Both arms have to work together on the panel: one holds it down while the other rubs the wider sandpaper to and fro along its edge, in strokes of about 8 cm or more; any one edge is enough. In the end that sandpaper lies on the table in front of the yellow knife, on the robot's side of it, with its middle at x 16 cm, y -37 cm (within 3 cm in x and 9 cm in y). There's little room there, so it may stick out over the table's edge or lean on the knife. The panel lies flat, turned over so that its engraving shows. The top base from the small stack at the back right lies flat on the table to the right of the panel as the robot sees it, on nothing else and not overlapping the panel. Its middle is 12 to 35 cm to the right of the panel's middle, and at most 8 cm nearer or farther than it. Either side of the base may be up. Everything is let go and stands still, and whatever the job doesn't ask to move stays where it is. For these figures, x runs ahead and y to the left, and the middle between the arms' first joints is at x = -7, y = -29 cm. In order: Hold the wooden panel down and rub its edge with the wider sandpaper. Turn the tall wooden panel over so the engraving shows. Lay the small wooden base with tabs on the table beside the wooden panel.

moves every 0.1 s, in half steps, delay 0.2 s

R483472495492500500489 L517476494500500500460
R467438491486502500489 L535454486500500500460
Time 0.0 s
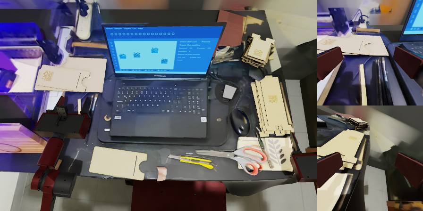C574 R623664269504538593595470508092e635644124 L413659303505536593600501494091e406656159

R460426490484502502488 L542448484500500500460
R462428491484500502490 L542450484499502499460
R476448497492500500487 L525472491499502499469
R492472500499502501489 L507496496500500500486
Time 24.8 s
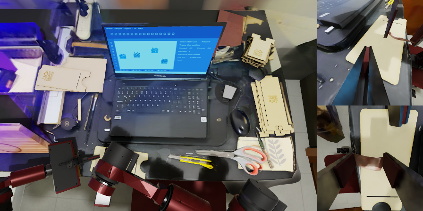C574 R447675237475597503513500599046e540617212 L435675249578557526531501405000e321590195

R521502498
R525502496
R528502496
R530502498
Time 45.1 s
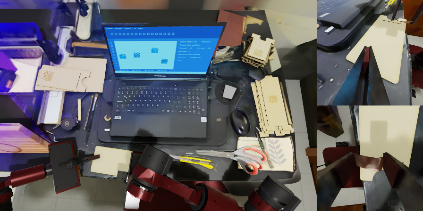C574 R468675234475597503513500599046e556633213 L435675249578557526531501405000e321590195

R472500504
R473500502
R472498504
R479498502
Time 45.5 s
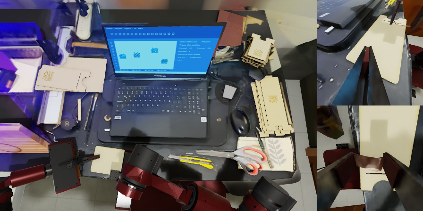C574 R462675235475597503513500599046e551629213 L435675249578557526531501405000e321590195

R480498501
R476498502
R472500504
R472500504
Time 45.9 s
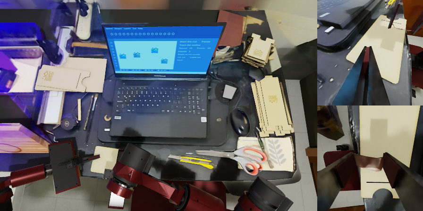C574 R457675236475597503513500599046e547625212 L435675249578557526531501405000e321590195

R472498504
R472498504
R473498502
R479498502
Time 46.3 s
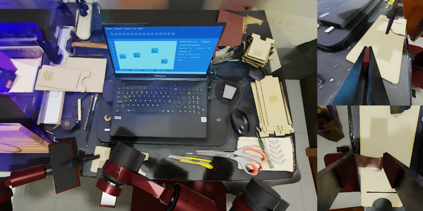C574 R451675237475597503513500599046e543620212 L435675249578557526531501405000e321590195

R496498499
R510500498
R518502498
R527502498
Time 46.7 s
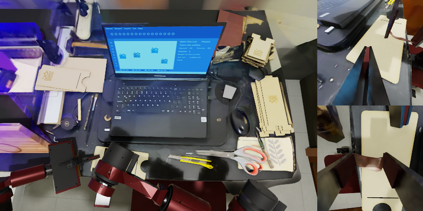C574 R448675237475597503513500599046e540618212 L435675249578557526531501405000e321590195

R527502498
R527500498
R528502496
R528502496
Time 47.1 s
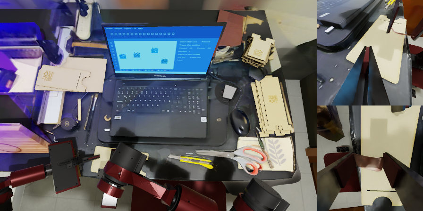C574 R453675236475597503513500599046e545622212 L435675249578557526531501405000e321590195

R524502498
R524502498
R527502498
R530502498
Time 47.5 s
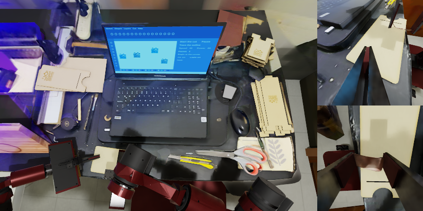C574 R459675235475597503513500599046e549627212 L435675249578557526531501405000e321590195

R528500496
R527502498
R527502498
R524500498
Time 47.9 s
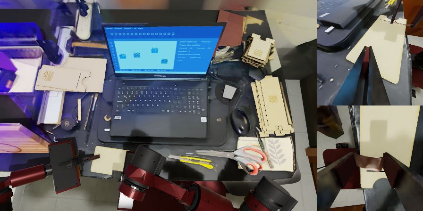C574 R465675235475597503513500599046e554631212 L435675249578557526531501405000e321590195

R520502499
R514502500
R510500498
R516466498
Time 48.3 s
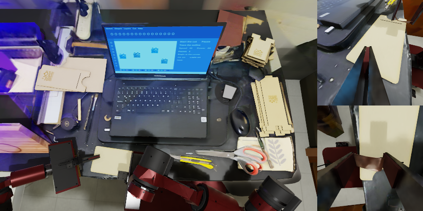C574 R469675234475597503513500599046e557633213 L435675249578557526531501405000e321590195

R521432498
R513456501
R503490500
hold
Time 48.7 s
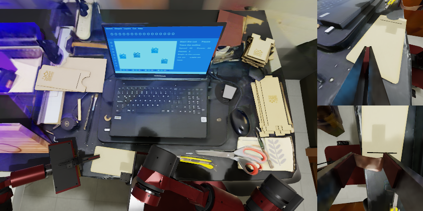C574 R473668234475597503513500599046e558633214 L435675249578557526531501405000e321590195

hold
R521506501500498497490e510506504
R574518503500496486490e536516514
R636530504499492472490e563526526
R677532501497490465490e583532528
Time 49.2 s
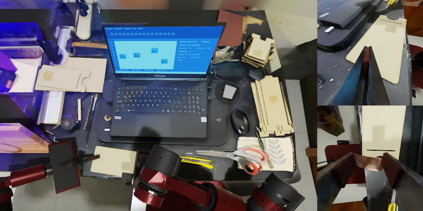C574 R477668234478597503512500599046e561634215 L435675249578557526531501405000e321590195

R687528497496490463490e589530525
R663520493498492468490e579524521
R605510494498496479490e550514511
R540504499500498492490e520506505
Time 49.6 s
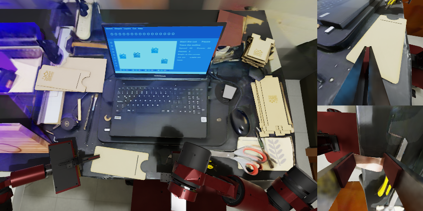C574 R513674233503600500504500600046e575640220 L435675249578557526531501405000e321590195

R507500501
hold
hold
hold
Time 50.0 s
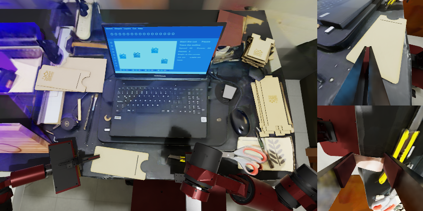C574 R522675232510600500503500600046e581641222 L435675249578557526531501405000e321590195

R500504500
R500506500
R500506500
R500506500
R500506500
R500506500
R500508500
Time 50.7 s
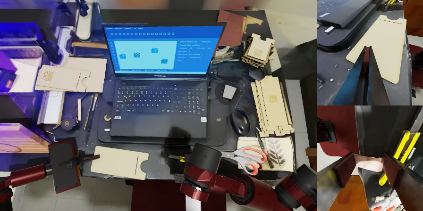C574 R522675232509600500502500600046e581641222 L435675249578557526531501405000e321590195

R500506500
R500504500
R500504500
R500504500
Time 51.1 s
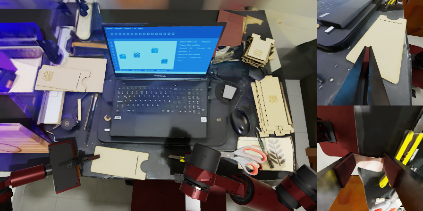C574 R522677232509600500502500600046e582642221 L435675249578557526531501405000e321590195

R501504501e498506487
R501506501e497508486
R499506499
R500504500
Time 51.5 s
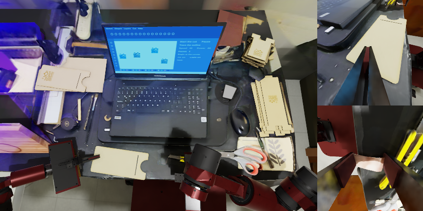C574 R522678232510600500502500600046e582642220 L435675249578557526531501405000e321590195

R500500500
R500500500
R500500500
R503498500
R501498501
R500500500500500500514
R500500500500500500510
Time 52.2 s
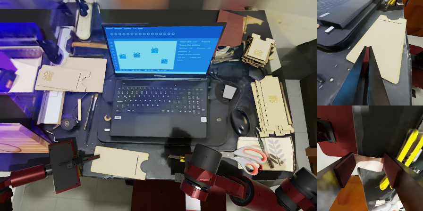C574 R522678232510600500502500600046e582643219 L435675249578557526531501405000e321590195

hold
hold
hold
hold
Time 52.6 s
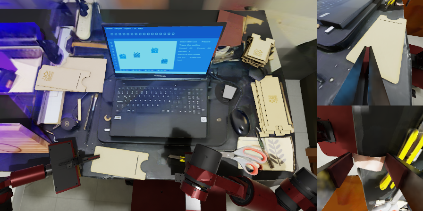C574 R522678232510600500502500600055e582643219 L435675249578557526531501405000e321590195

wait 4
R500474500
R500448500
R503444506500500514505
R506450508502500527505
R512454511501502531507
R510454510501502531506
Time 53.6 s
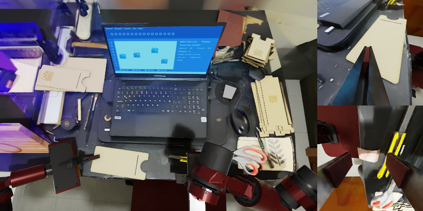C574 R523668233502600500502500600059e582642221 L435675249578557526531501405000e321590195

R512454511502502532506
R512456511501502534505
R512456511500502533507
R512454511501500531506
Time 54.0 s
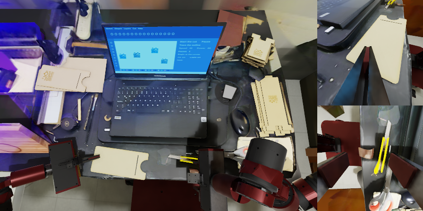C574 R525658235478597501503499600070e590645220 L435675249578557526531501405000e321590195

R512454511502502532506
R512454511502502532505
R512454511500502533507
R510454510500502533506
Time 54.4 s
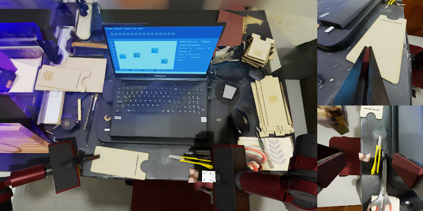C574 R527648238454589503504499600080e597648216 L435675249578557526531501405000e321590195

R512454508501500531506
R513454509502502532505
R507474507502502518500
R501496501
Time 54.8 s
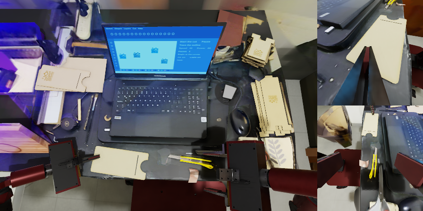C574 R529638239436577503504500600090e602650211 L435675249578557526531501405000e321590195

hold
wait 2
L498502493
L497502486
L498502484
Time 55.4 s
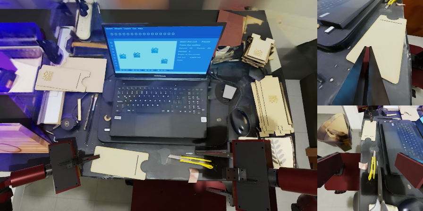C574 R530635240430571504506500600091e604652209 L435675249578557527531501405000e321590195

L500502486
L498502487
L498502487
L498502490
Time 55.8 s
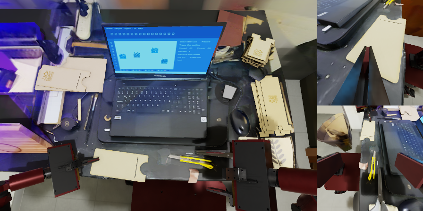C574 R530635240430571504506500600091e604652209 L435675247578557527532501405000e320590192

L498502490
L498502490
L498502490
L500502492
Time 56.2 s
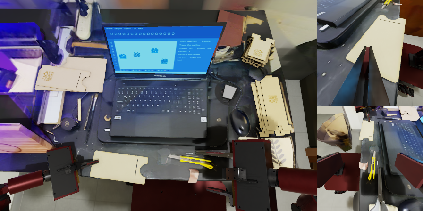C574 R530635240430571504506500600091e604652209 L434675245578557527532501405000e320590190

L498502493
L498502493
L498502493
L498502493
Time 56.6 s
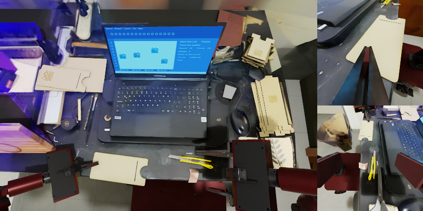C574 R530635240430571504506500600091e604652209 L434675243578557527532501405000e320590188

L500502492
L500502492
L498502493
L498502493
